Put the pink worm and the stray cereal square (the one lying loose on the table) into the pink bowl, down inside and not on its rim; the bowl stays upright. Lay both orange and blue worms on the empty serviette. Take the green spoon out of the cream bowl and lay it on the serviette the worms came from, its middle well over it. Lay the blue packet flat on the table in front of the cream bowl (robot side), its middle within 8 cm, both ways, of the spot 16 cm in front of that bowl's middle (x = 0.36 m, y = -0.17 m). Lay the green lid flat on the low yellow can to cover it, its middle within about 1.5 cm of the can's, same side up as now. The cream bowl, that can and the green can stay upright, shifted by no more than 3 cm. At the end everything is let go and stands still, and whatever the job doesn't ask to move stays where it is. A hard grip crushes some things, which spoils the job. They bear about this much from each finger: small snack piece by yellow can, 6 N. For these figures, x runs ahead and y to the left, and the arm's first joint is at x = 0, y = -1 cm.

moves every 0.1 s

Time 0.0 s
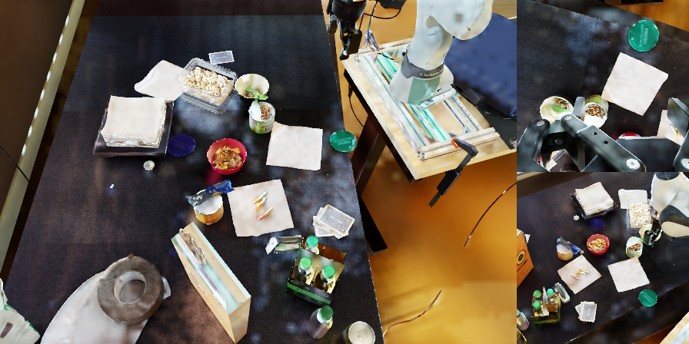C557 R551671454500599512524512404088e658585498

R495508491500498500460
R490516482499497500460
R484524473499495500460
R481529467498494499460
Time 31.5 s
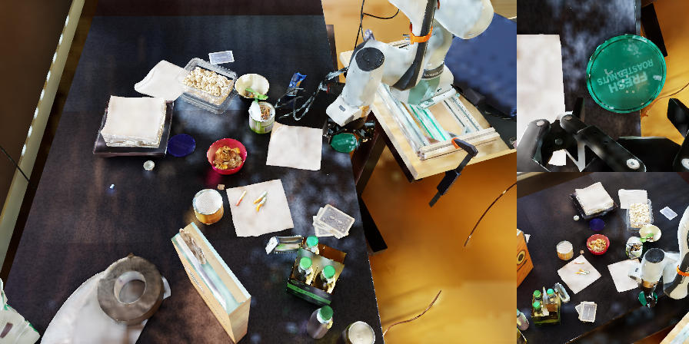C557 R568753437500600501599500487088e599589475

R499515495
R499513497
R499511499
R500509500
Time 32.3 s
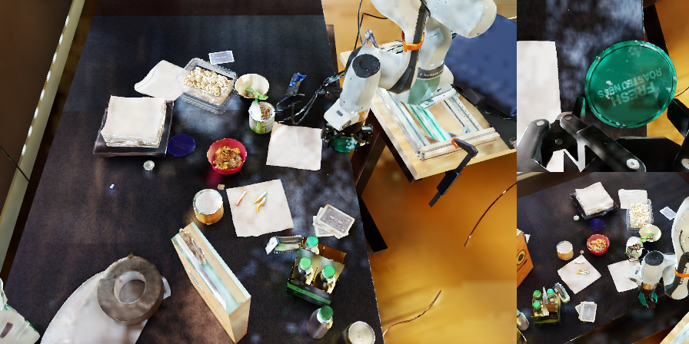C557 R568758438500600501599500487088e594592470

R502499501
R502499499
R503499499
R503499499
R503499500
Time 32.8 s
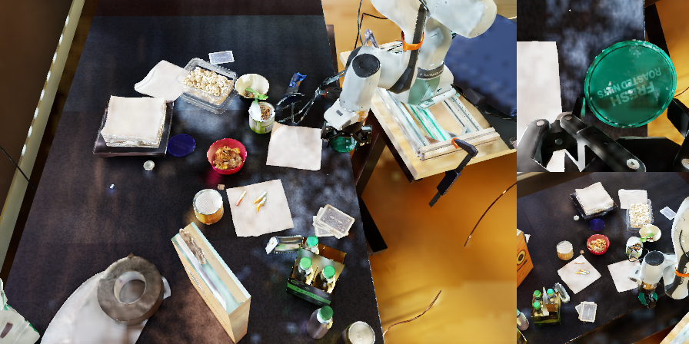C557 R568758438500600501599500487088e593593470

R503499501
R502499501
hold
hold
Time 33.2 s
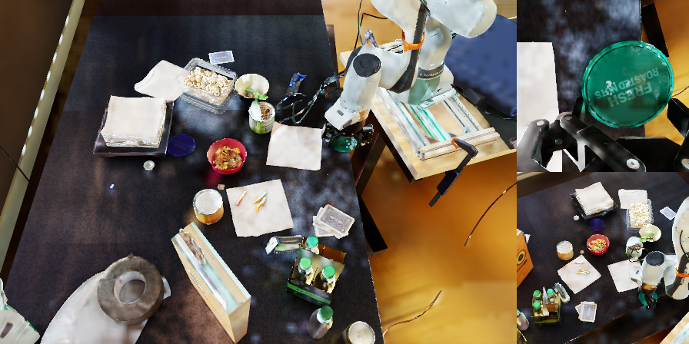C557 R568758438500600500599500487088e593593470

hold
hold
R499499500500500500460
R499498500500500500460
R499498500500500500460
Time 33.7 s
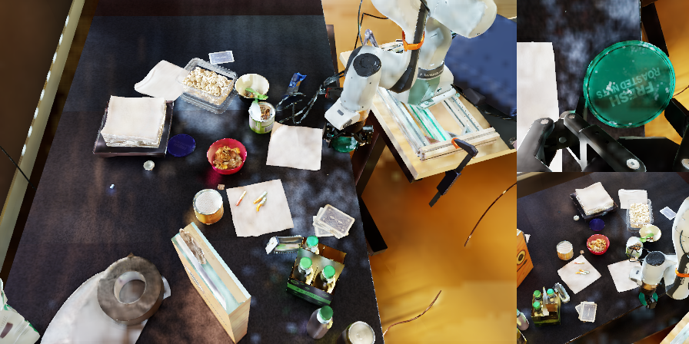C557 R568758438500600500599500487083e594592470

R500499500500500500460
R497488499500498500460
R495477497500496500460
R484471493501493500490
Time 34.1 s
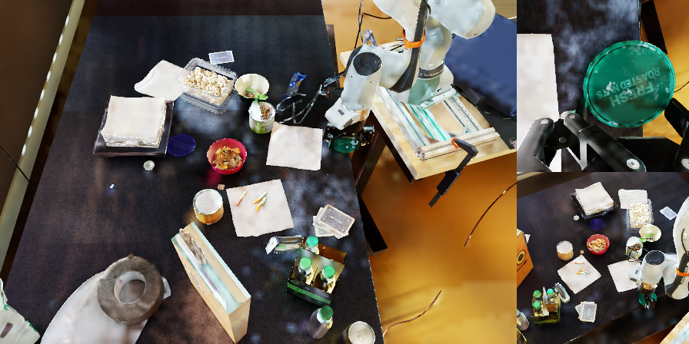C557 R568756436501600499599499489083e594591473

R473468490502490501490
R466472486502487501490
R463476481502486500490
R462481478501486499490
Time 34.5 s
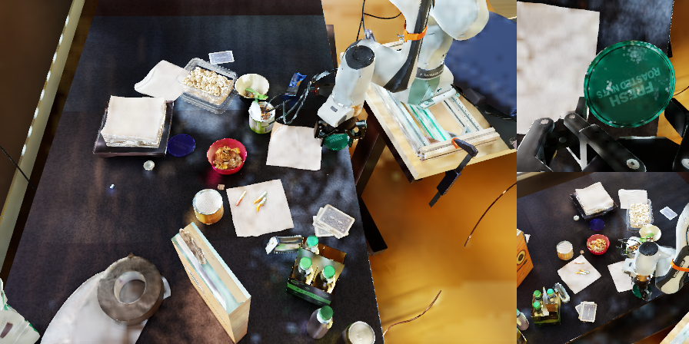C557 R559748432499600499600501499083e598588479

R462485475501486499490
R462488473501486498490
R463490471500486497490
R463493469500486497490
